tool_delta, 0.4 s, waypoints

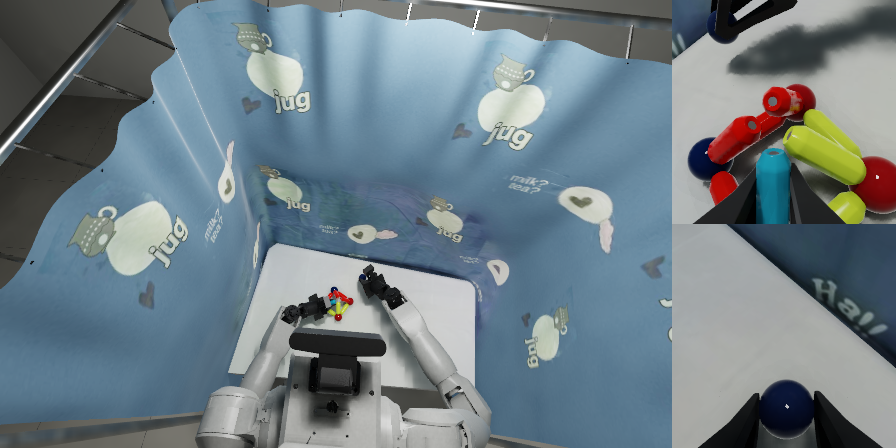R 154 1341 481, -47 62 63, 80 0 60, 33. L 18 1363 376, 80 48 35, 31 16 -94, 18. Camera 1400, 2 87 49, 100 -2 0

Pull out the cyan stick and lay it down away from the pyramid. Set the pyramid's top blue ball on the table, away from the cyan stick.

R489543522492500505494 L500502504500499500486
